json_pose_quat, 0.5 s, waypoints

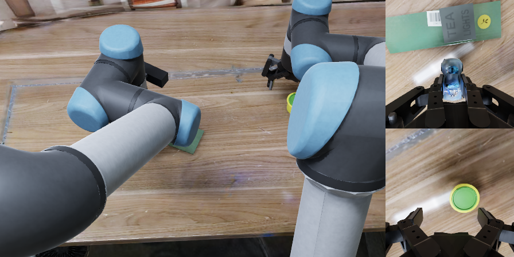R 631 -223 72, -1 0 -100, -45 -89 0, 85. L 517 155 99, 0 0 -100, -57 -82 0, 24. Camera -104 66 1009, 56 -4 -82, -7 -100 0
{"right": {"position": [0.631, -0.223, 0.072], "rotation": [0.001, -0.972, 0.233, 0.003], "gripper": 0.085}, "left": {"position": [0.517, 0.155, 0.099], "rotation": [0.000, -0.955, 0.298, 0.002], "gripper": 0.024}}

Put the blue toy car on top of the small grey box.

{"right": {"position": [0.636, -0.251, 0.060], "rotation": [0.000, -0.972, 0.233, 0.002]}, "left": {"position": [0.575, 0.100, 0.103], "rotation": [0.000, -0.973, 0.231, 0.002], "gripper": 0.000}}
